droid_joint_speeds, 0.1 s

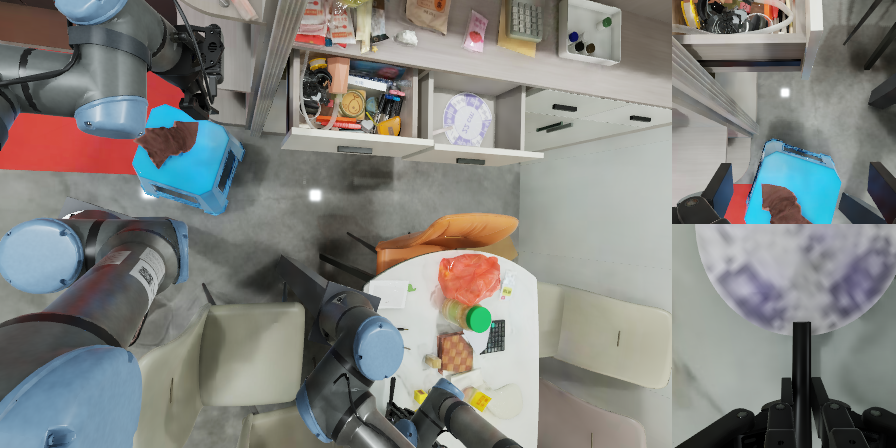R joints -201 -133 -131 -6 90 54, -278 -655 -168, 0 1 -100, -24 97 1, 15. L joints -71 -79 -139 -51 65 88, 389 185 110, 14 -39 -91, -94 -34 0, 88. Camera 158 65 848, 8 -29 -95, 33 -89 30

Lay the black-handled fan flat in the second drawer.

[0.00, 0.33, -0.07, -0.28, 0.00, 0.00, 1.00, 0.00, 0.00, 0.00, 0.00, 0.00, 0.00, 0.00]
